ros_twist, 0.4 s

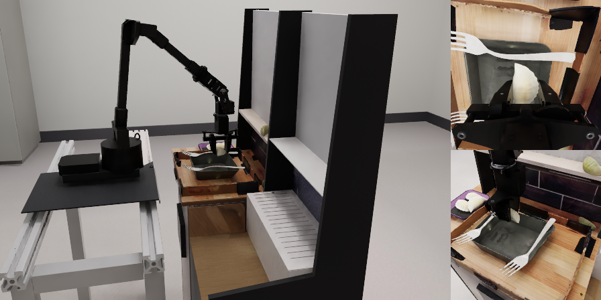R 268 43 61, -1 -2 -100, 100 7 -1, 31. Camera 45 -1062 451, 20 92 -33, 98 -21 0

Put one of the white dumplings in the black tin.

twist: {linear: {x: 0.004, y: 0.015, z: -0.042}, angular: {x: 0.01, y: -0.05, z: -0.06}}
gripper: {position: 0.008}
